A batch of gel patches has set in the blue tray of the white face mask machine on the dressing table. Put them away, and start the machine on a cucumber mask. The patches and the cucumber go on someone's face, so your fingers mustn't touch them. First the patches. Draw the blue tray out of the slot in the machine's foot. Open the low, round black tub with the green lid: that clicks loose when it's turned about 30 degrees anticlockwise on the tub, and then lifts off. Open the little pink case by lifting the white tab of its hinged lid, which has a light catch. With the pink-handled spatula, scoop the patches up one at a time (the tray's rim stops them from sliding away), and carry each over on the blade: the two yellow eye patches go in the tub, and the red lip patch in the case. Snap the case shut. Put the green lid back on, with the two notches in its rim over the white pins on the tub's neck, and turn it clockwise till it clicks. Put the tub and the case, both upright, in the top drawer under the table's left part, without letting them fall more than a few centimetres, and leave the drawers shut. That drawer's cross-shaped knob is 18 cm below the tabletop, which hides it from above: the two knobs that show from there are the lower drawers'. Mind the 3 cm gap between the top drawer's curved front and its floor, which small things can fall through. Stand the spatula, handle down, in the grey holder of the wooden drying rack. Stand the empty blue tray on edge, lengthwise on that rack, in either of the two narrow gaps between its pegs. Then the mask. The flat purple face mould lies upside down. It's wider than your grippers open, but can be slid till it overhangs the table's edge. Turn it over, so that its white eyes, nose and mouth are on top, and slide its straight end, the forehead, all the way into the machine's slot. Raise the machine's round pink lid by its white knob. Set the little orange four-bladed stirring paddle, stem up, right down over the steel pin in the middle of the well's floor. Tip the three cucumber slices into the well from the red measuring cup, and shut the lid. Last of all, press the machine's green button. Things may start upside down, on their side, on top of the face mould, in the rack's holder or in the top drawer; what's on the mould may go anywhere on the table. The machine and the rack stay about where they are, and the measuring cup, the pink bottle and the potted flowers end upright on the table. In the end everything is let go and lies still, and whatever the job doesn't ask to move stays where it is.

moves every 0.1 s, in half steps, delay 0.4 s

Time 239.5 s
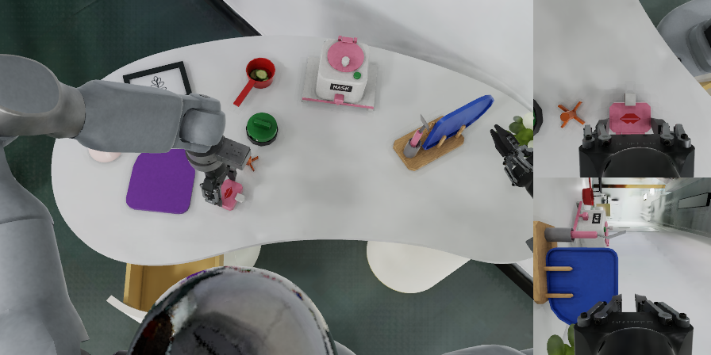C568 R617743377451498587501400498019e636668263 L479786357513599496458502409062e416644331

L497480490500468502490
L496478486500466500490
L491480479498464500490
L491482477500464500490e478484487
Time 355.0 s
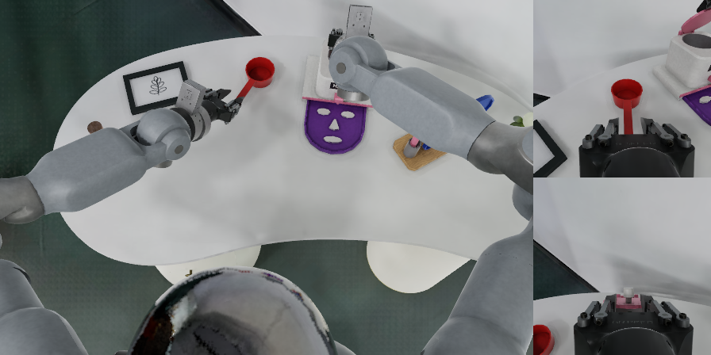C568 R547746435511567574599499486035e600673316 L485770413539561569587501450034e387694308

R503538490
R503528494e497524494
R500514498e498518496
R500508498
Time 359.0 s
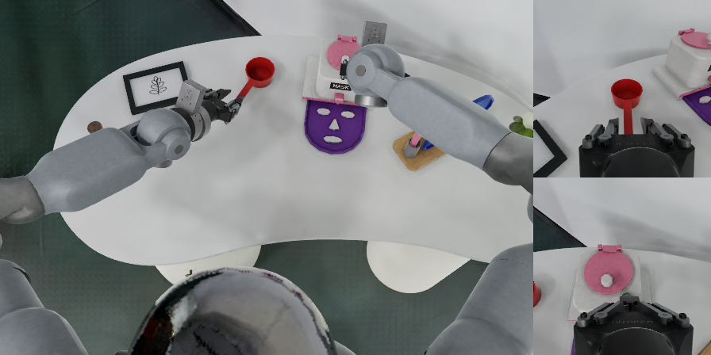C568 R553760420509583555599499486000e605674312 L485770413539561569587501450034e387694308

R497508494
R497508494
R499508494
R499508494
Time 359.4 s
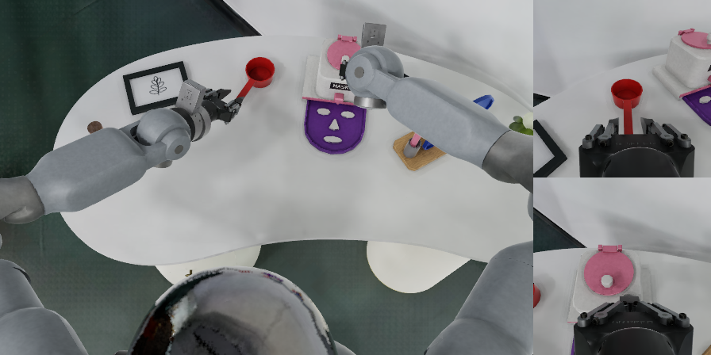C568 R553760420509582556599499486000e605672313 L485770413539561569587501450034e387694308

R499508496
R497508494
R497508494
R499508494
R499478494
R499446494
R510418487500500500540
R520406481502500500540
R527408472502500500540
R526410468500500502533
R526416468500500502520
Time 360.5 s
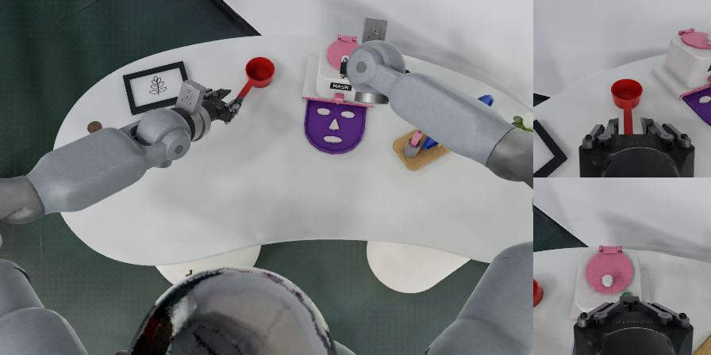C568 R553755418509583554599498486003e606670312 L485770413539561569587501450034e387694308

R527420472502500500511
R514454482
R503482496
hold
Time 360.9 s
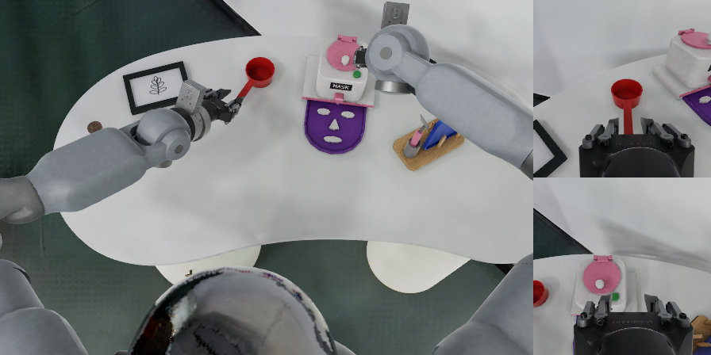C568 R559738413509584554599499485053e613663306 L485770413539561569587501450034e387694308

hold
hold
hold
hold
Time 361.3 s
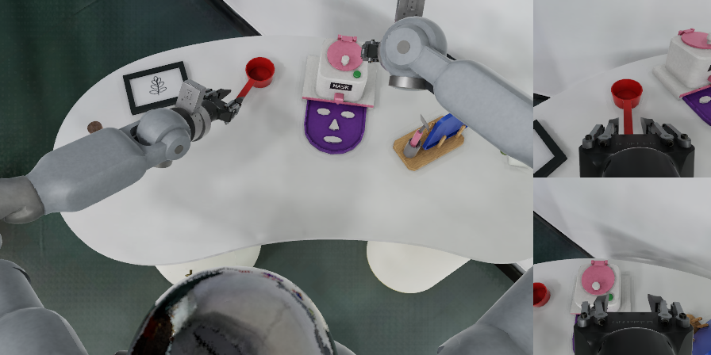C568 R561730410509583555599499485059e617659302 L485770413539561569587501450034e387694308

hold
hold
hold
hold
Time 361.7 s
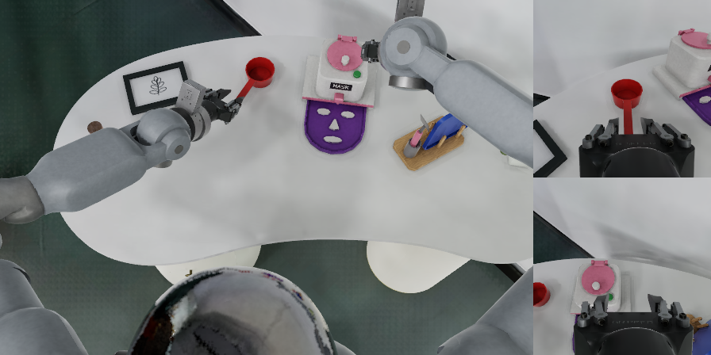C568 R561730410509583555599499485059e617659302 L485770413539561569587501450034e387694308

hold
hold
hold
hold
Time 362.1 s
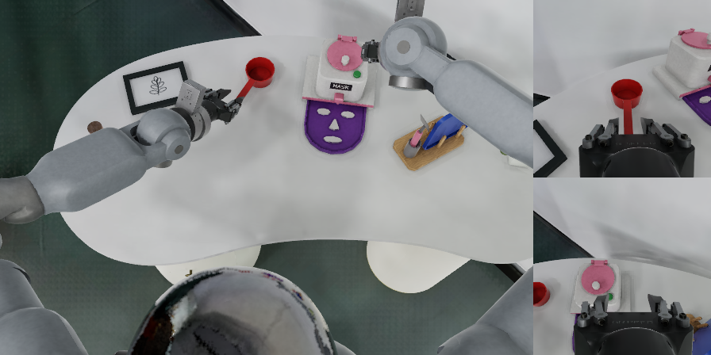C568 R561730410509583555599499485059e617659302 L485770413539561569587501450034e387694308

done
